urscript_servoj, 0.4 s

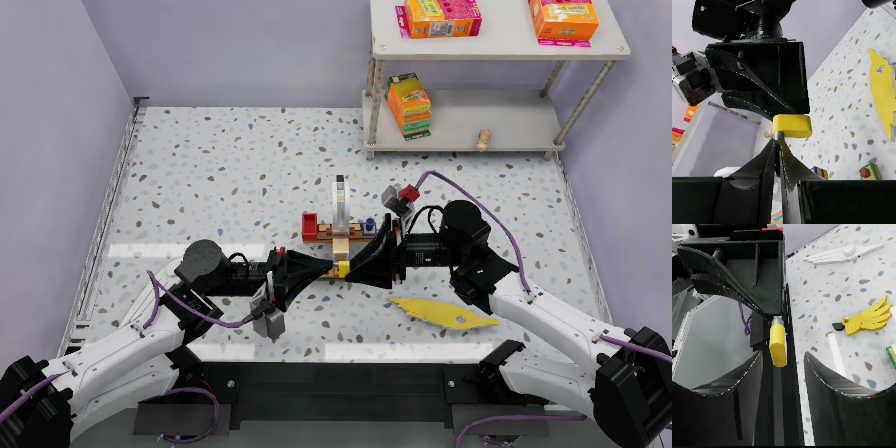R joints 37 61 32 22 -53 27, 154 -16 232, 2 100 -8, 84 -6 -54, 33. L joints -40 49 18 35 51 56, 150 30 248, -3 -100 6, -50 -4 -86, 6. Camera -170 15 961, 49 0 -87, 0 -100 1
servoj([0.6405, 1.0632, 0.5550, 0.3813, -0.9264, 0.4631]) # right
rq_move(158) # right
servoj([-0.7034, 0.8515, 0.3196, 0.6176, 0.8936, 0.9794]) # left
rq_move(238) # left

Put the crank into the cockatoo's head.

servoj([0.6418, 1.0616, 0.5860, 0.3881, -0.9251, 0.4605]) # right
rq_move(157) # right
rq_move(255) # left
